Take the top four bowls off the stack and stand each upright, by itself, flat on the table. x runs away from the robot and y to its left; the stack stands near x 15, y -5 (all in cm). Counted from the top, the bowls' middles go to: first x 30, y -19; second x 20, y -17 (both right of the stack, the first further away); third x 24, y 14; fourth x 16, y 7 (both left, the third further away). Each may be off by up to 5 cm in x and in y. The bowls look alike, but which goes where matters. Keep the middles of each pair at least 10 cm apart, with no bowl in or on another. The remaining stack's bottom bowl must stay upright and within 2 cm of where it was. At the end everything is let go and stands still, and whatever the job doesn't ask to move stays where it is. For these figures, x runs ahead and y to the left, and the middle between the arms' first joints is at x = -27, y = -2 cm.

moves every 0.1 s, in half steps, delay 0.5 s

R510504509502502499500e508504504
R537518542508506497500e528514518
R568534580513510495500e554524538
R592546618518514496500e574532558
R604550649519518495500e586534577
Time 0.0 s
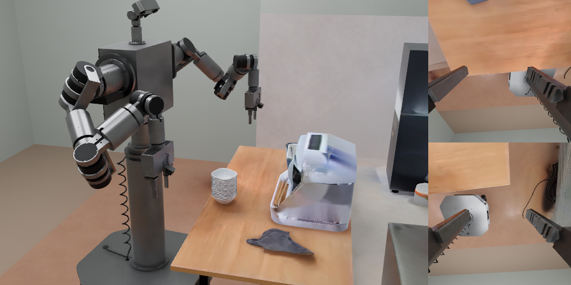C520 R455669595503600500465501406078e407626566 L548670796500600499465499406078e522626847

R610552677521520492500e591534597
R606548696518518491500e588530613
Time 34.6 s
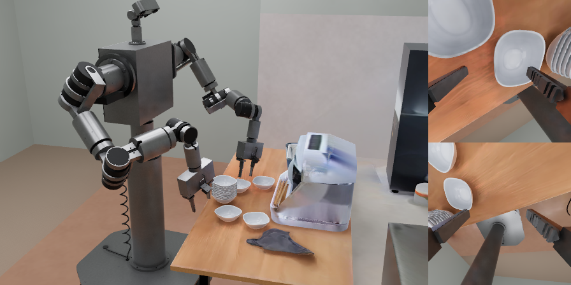C520 R488698628513597519438523425078e423636583 L536716732483596478437472428078e515639803

L537430601509480501500e524490578
L531434597511482500500e520486572
L520454567508490499500e513488546
L510482526e505496519
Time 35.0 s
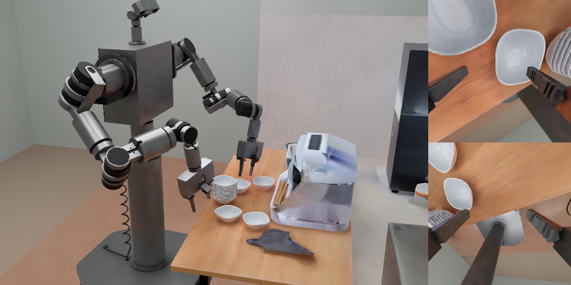C520 R488698628513597519438523425078e423636583 L537714734482596478439472426078e516639805

L502498506
hold
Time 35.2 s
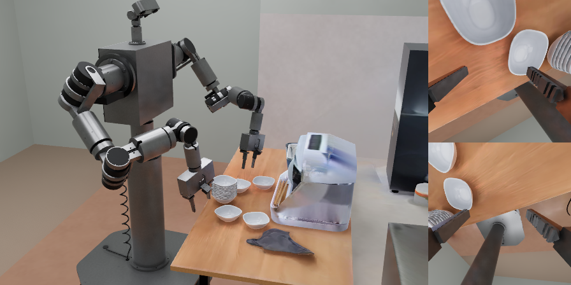C520 R488698628513597519438523425078e423636583 L540707743483596480444474421078e518638812

hold
hold
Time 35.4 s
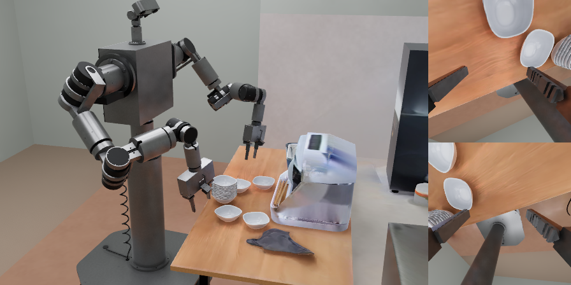C520 R488698628513597519438523425078e423636583 L543701752484597482449477417078e520637818

hold
hold
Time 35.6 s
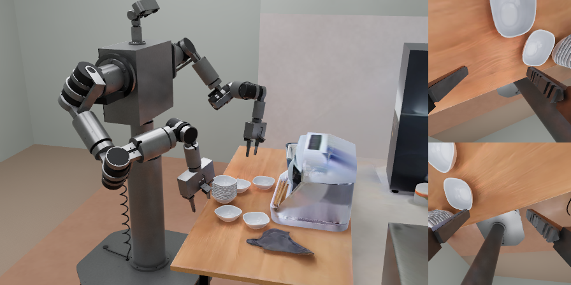C520 R488698628513597519438523425078e423636583 L544699754485597483449477417078e520636820

hold
hold
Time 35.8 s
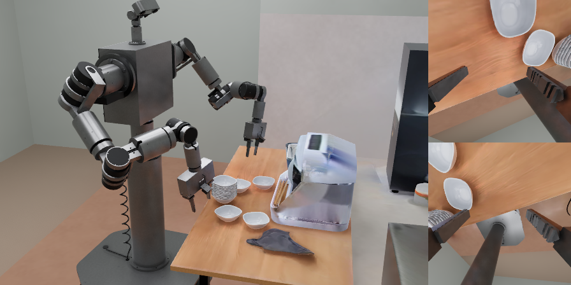C520 R488698628513597519438523425078e423636583 L544699754485597483449477417078e520636820

hold
hold
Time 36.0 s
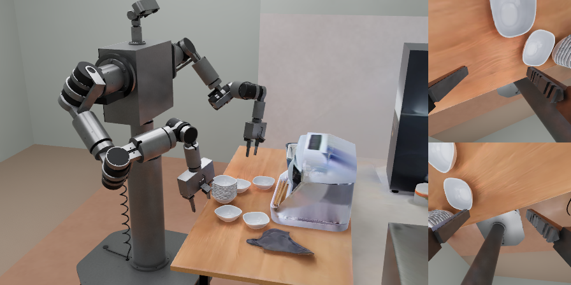C520 R488698628513597519438523425078e423636583 L544699754485597483449477417078e520636820

hold
hold
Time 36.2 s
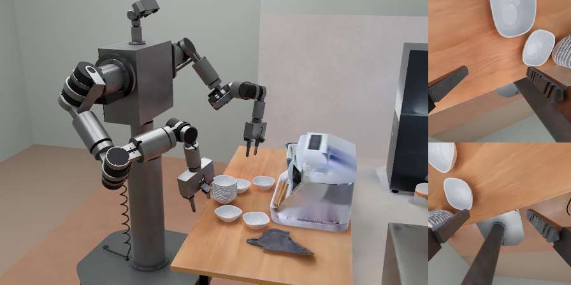C520 R488698628513597519438523425078e423636583 L544699754485597483449477417078e520636820

hold
hold
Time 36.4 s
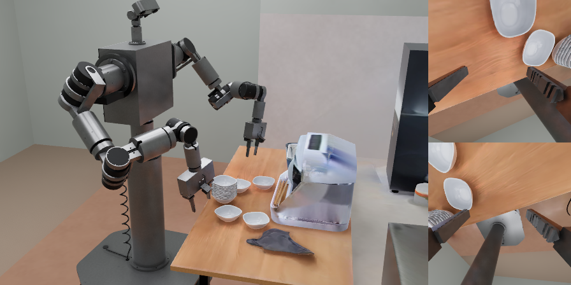C520 R488698628513597519438523425078e423636583 L544699754485597483449477417078e520636820

done
